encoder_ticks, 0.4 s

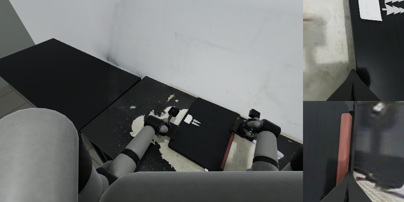R joints 7 5 31 -90 18 55 -6, 497 -388 19, 56 -5 -83, -48 -83 -28, 0. L joints 2 5 -29 -87 1 47 -17, 491 -57 20, 34 -51 -79, -61 -76 23, 0. Torso joints 720. Base. Camera 64 60 708, 68 0 -73, 0 -100 -1
2125,2104,2402,1024,2247,2674,1983,0,2073,2103,1713,1058,2063,2583,1859,0,720,0,0,2048

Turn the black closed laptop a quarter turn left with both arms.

2121,2128,2377,1033,2243,2672,1951,0,2107,2113,1713,1008,2082,2613,1891,0,720,0,0,2048
